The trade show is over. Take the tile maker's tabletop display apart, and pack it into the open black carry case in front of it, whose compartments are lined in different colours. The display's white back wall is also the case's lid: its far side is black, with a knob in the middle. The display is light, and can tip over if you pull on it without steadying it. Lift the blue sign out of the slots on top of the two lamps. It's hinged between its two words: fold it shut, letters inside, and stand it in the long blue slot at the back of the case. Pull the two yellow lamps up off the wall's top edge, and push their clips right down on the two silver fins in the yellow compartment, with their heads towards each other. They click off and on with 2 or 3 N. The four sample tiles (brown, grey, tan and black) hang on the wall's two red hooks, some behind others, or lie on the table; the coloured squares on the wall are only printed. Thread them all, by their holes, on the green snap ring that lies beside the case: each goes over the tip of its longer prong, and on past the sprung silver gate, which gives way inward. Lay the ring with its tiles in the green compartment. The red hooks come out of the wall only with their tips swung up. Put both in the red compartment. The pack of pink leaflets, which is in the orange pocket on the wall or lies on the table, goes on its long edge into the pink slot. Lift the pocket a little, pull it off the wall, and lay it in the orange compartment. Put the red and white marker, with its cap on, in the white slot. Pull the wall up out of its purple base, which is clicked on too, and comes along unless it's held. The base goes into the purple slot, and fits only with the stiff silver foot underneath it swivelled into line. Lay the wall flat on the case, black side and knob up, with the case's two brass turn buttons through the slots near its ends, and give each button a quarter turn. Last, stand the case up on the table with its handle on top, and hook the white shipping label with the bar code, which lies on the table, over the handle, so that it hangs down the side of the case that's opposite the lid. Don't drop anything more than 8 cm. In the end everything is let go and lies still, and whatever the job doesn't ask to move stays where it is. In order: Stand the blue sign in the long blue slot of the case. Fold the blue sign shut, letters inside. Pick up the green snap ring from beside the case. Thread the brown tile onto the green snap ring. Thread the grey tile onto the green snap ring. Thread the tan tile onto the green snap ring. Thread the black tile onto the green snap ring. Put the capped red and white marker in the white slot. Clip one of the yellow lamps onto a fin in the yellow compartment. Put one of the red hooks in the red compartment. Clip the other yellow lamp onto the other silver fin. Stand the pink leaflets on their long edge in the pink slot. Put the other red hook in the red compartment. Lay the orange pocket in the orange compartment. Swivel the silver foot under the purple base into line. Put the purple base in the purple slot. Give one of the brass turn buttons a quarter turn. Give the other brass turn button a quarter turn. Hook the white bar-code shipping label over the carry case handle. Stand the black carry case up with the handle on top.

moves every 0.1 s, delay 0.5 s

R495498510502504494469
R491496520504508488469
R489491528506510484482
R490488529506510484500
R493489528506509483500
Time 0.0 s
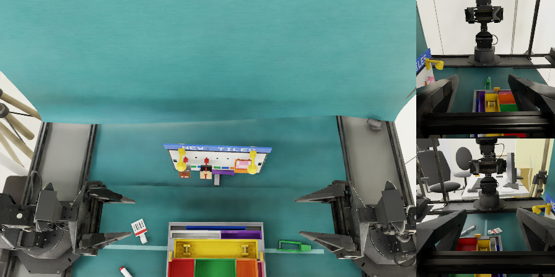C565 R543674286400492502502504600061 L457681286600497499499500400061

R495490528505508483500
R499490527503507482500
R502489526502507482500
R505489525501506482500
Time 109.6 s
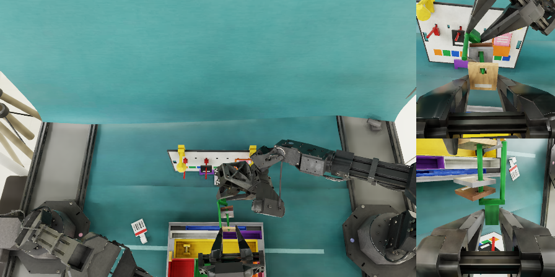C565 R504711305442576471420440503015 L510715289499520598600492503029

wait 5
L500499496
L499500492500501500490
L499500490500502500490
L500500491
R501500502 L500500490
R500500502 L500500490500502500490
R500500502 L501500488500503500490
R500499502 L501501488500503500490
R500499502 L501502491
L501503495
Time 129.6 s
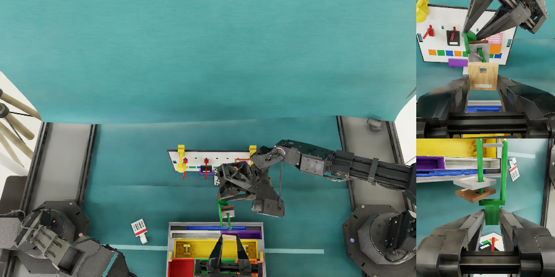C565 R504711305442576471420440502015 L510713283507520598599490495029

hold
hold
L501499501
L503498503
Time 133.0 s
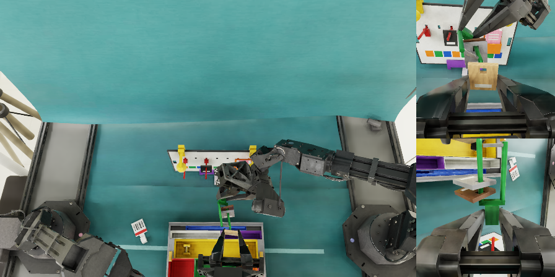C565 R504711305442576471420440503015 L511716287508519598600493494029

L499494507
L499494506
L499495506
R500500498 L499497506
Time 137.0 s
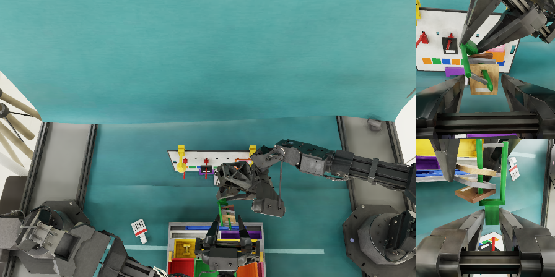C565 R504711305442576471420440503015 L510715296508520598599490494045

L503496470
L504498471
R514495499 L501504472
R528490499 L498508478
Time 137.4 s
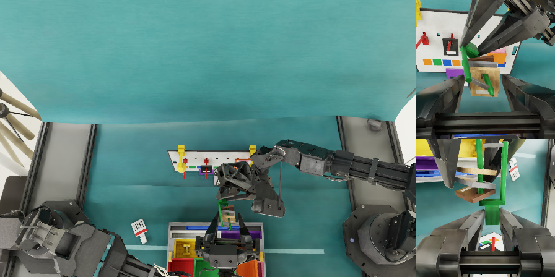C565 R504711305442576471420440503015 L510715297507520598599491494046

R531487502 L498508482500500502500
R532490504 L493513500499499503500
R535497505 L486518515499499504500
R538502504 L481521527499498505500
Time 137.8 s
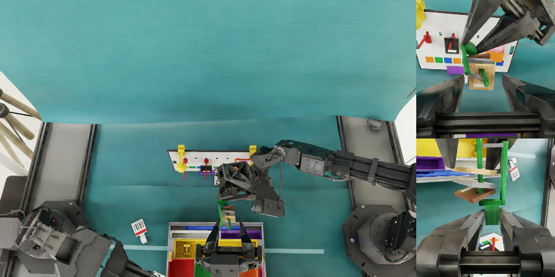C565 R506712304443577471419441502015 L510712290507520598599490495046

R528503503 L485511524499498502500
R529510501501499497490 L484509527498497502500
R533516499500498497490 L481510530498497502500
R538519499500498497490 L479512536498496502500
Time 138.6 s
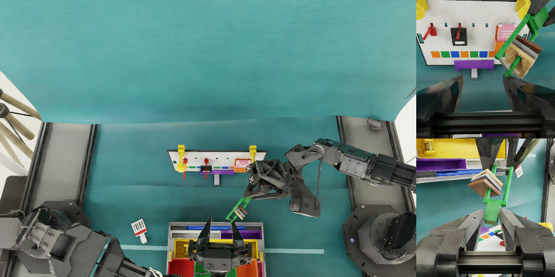C565 R525707305439574472422438504018 L503722297507523597600497493048

R501502504 L490510523
R501502504 L494506515
R501501503 L497505512
R500501502 L500505510
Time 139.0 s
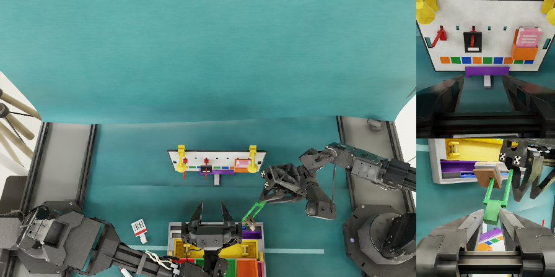C565 R531711303442576471420440502017 L498725308503524597600498498047

L500505511
L500504511
L499504510
L499504509
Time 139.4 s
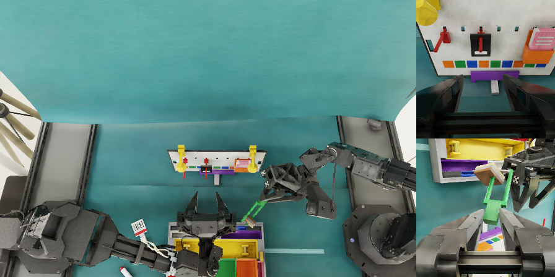C565 R532711304442576471420440503017 L496727315502525597600499498047

L499504508
L499504508
L500503505
L499502503
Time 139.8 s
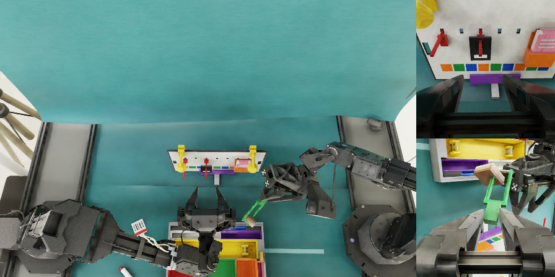C565 R532711304442576471420440503017 L496728318502525597600499498047

hold
hold
hold
hold
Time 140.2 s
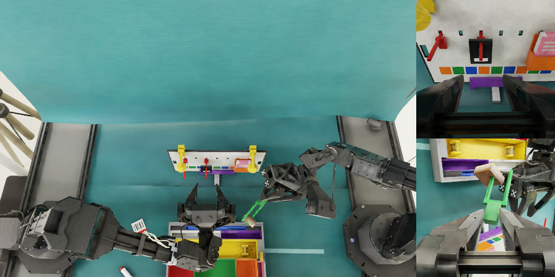C565 R532711304442576471420441503017 L495729321502525597600499498047

L500502507500500501495
L499502515500499501495
L499502521
L499501522
L499501521
L500501520
L500500515
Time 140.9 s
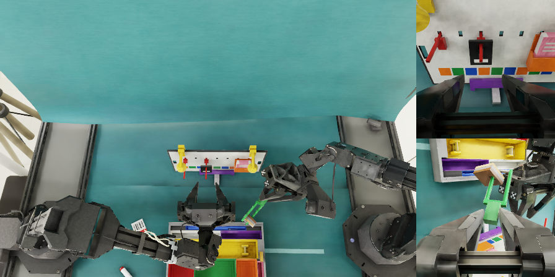C565 R532711304442576471420441503017 L495729323502525597600499498043

L500500511
L500500506
L500500503
hold
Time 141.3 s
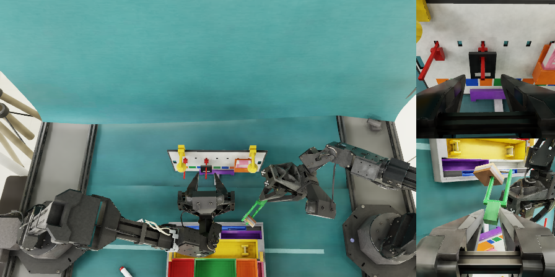C565 R532711304442576471420441503017 L495730330501525597600499499043

hold
L500499501500500500479
L500499501500500500479
L500500501500500500488
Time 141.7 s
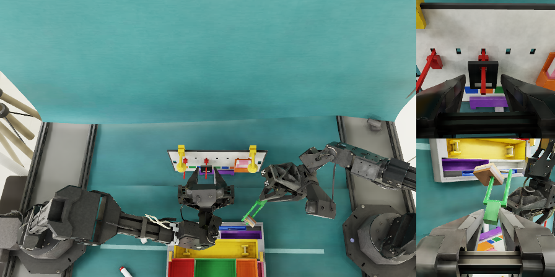C565 R532711304442576471420441503017 L495730333501525597600499499043

L500500500500500500492
L500500500500500500492
L500500500500500500493
hold
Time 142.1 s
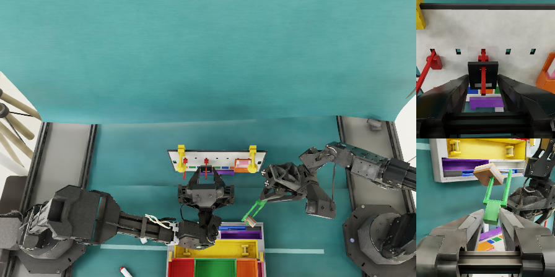C565 R532711304442576471420441503017 L495730333501525597600499499030

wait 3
L500498494
L500497489
L500497481
L501498476
L501498473
L502498472
L502497472
L502498470
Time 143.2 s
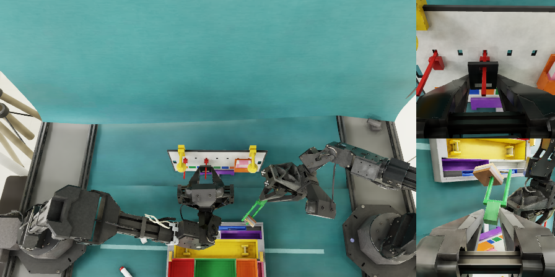C565 R532711304442576471420441503017 L494729332500525597600499500030

R489490500502501501490 L504496465
R477480500504503502490 L507494461501501499490
R470474498505503502490 L509495460
R464482496506503502490 L511496459501501499490
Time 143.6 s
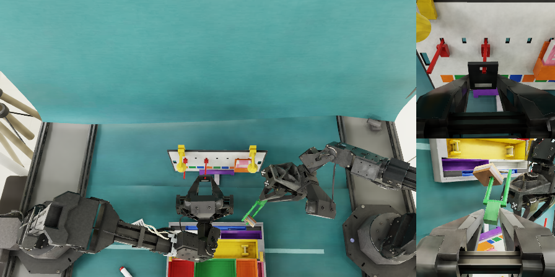C565 R532711304442576471420441503017 L494729324501525597600499499030

R460489497506505503490 L514496457
R454491499507506505490 L516495455502502499490
R466490499505505505490 L513499466
R469498502504505505490 L513500466501503500490
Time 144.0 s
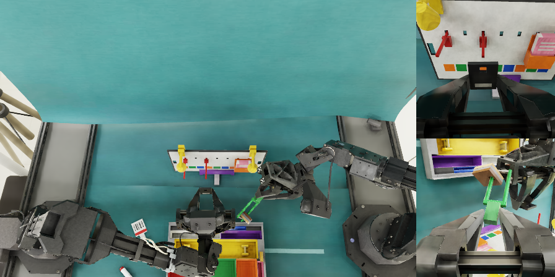C565 R526707305441577475420440504016 L495725313501524597600497499029

R470511501504505504490 L513498464501502500490
R469521498505504503490 L513495459502500499490
R477513496503502503490 L510498468
R487503496502501503490 L510498470501501499490
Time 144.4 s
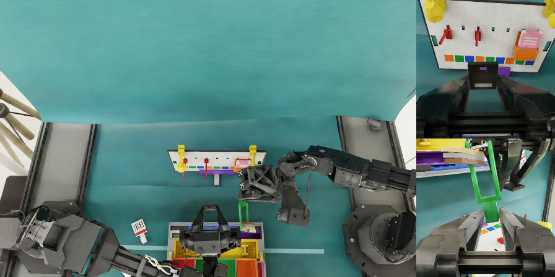C565 R515706304440578484420439503017 L499722301502522597600494500029

R495497497 L510498473501501499490
R497496498 L510498471502501499490
R498497496 L509498471
R498497496 L507499475501501499490
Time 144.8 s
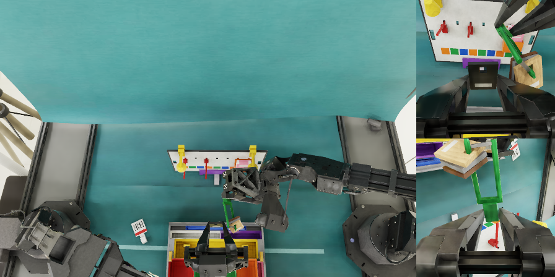C565 R506712305437577491422437505016 L503719289503521598600493498029

R498497497 L505501482
R499497499 L504503494
R500498500 L503504500
R500498500 L503504504
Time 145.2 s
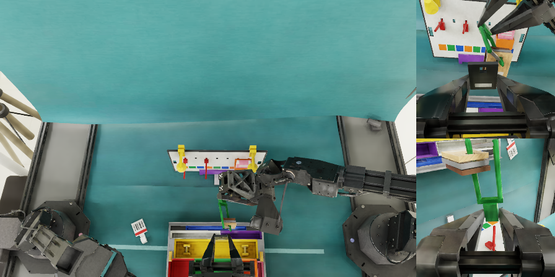C565 R505712305436577492423436505016 L506717282503520598600491499029

R500498500 L503504507
L502503509
L502501509
L502499507
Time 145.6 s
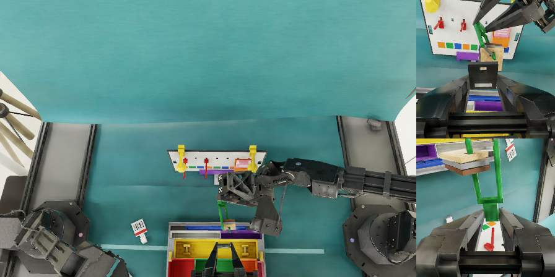C565 R504712305436576492423436504016 L507716279503520598600490499029

L501499503
L501498501
L501497499
L501497499
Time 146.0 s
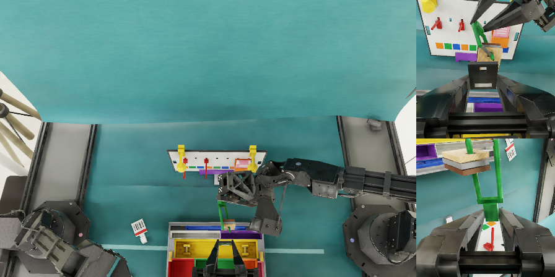C565 R504712305436576492423436504016 L507717281503519598600492498029

L501497499
L501497499
L501498499
L500498499
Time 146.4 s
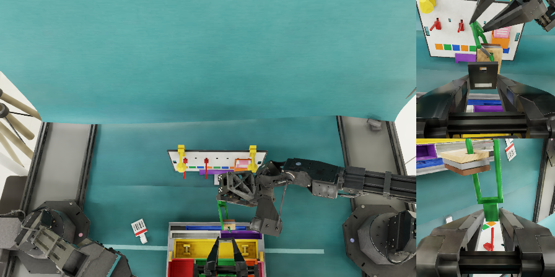C565 R504712305436576492423436504016 L507718282503519598600492498029

hold
hold
hold
hold
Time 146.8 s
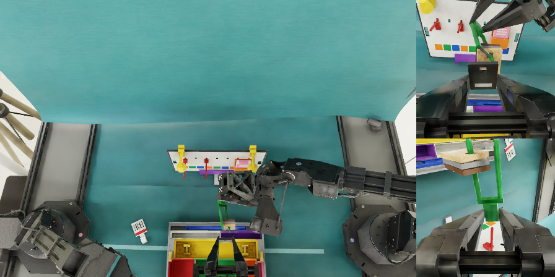C565 R504712305436576492423436504016 L508717282504519598600492498029

hold
L502501500500498501490
L505501500499496503490
L505503500499495503490
L506509503499494505490
L507511504499493506490
L506511504499495506490
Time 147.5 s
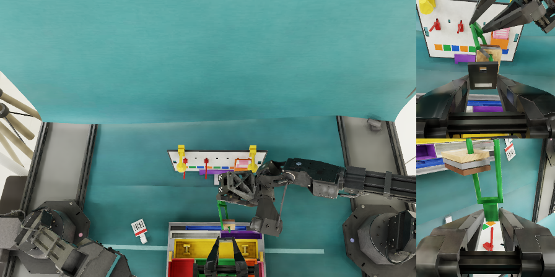C565 R504712305436576492423436504016 L508716282504520598600491498029

L503510503500497504490
L501510502500499503490
L501509501
L500509501
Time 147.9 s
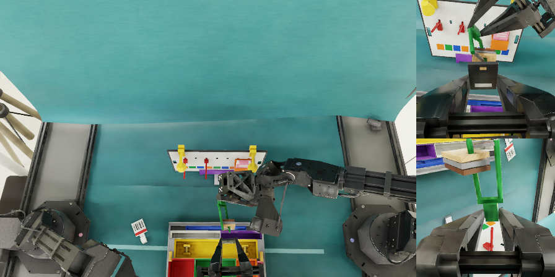C565 R504712305436576492423436504016 L510715282498522598600493504029

L500509501
L500508501
L500504501
L500502501
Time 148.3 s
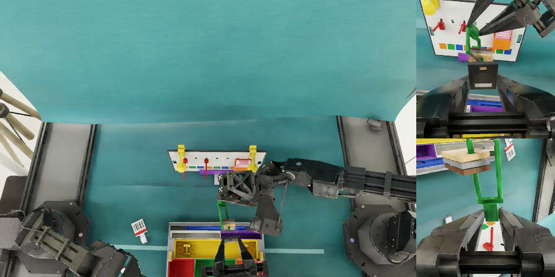C565 R504712305436576492423436504016 L511715282495522597600494506029

hold
hold
hold
hold
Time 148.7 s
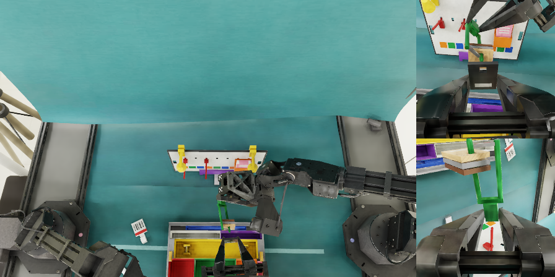C565 R504712305436576492423436504016 L511717282495522597600496506029

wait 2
L500500503
L500500507
L499500510
L498498511
L498496508
L498492507
L498492507
L498492508
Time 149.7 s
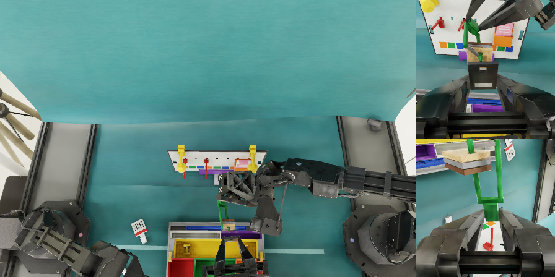C565 R504712305436576492423436504016 L511719284494522597600498506029

L498491507
L498492507
L498492506
L498491506
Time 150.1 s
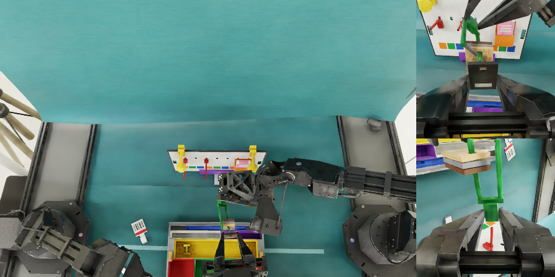C565 R504712305436576492424436504016 L510720286495521598600499506029

L499492506
L499492506
L499492506
L499494505
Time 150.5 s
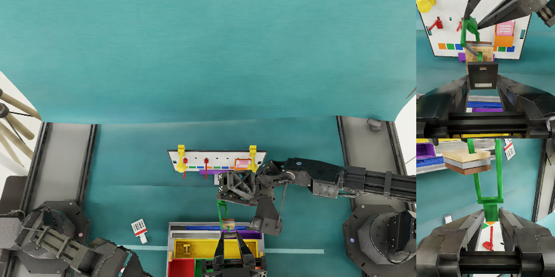C565 R504711305435576492424436505016 L510720286495521598600499505029

L500497505
hold
L501500496
L501500496
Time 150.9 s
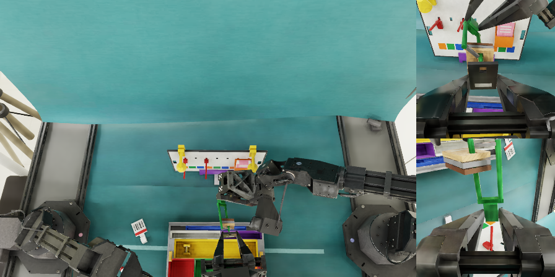C565 R504712305435576492424436505016 L510718286495522597600498505029

L501500496
L501500496
L500500496
L500500497
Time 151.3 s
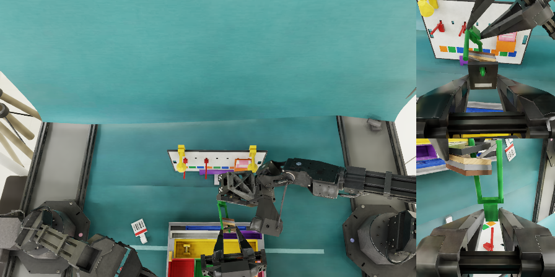C565 R504712304436576492423436504016 L510718289493522597600497508029

L500500497
L500500498
L500500498
hold
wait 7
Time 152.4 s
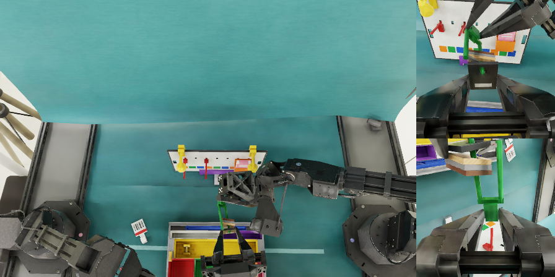C565 R504712304436576492423436504016 L510717288494522597600497507029

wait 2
L499500503
L498499504
L498500507
L498500508
L498500509
L498500511
L498500510
L498500509
L499500507
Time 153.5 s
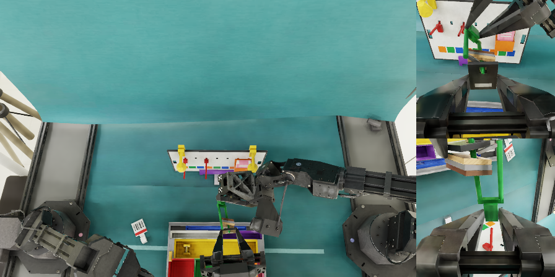C565 R504712304436576492424436504016 L510717288496522597600497505029

L499500506
L499500506
L499500506
L499500506
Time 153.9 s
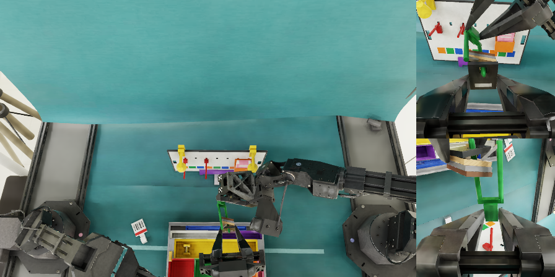C565 R504712304436576492424436504016 L509718289496522598600497505029

L499500505
L499500503
hold
L500499498
L500501498
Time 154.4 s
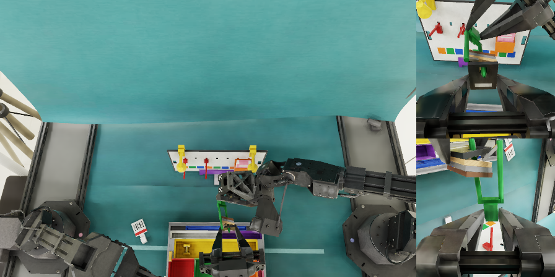C565 R504712305436576492424436504016 L509718290496522597600497505029

hold
hold
hold
L500500498
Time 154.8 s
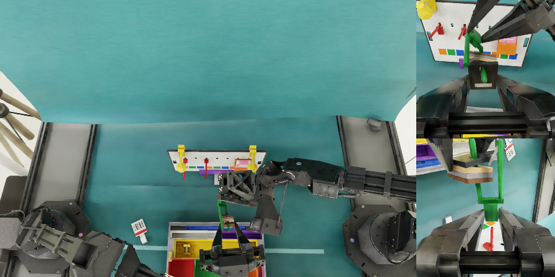C565 R504712305436576492423436504016 L509718292494522597600497507029

hold
L499500501
L499500504
L500500506
L499501507
L499501509
L499501510
L500501510
L500501508
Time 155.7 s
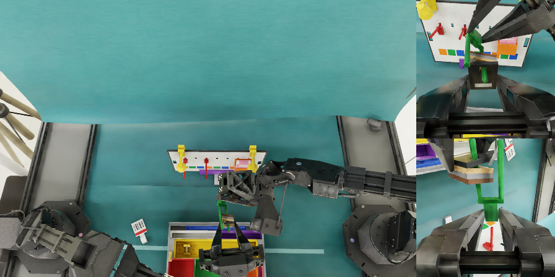C565 R504712305436576492424436504016 L509718292495522597600497506029

L500501507
L500500504
L501500504
L501500503
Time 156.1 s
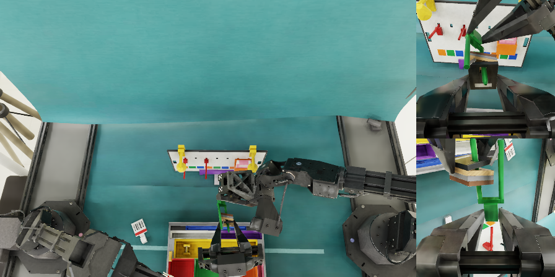C565 R504712305436576492424436504016 L508718293495522597600497505029

L500500504
L500500503
L500501502
hold
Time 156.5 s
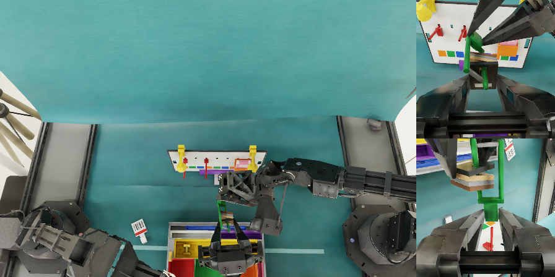C565 R504712305436576492423436504016 L508718294495522597600497506029

hold
hold
hold
L500500500500500500520
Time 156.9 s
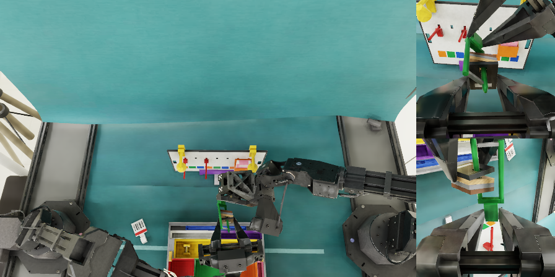C565 R504712305436576492423436504016 L508718295494522597600497507029

L500500500500500500520
L500500500500500500514
hold
hold
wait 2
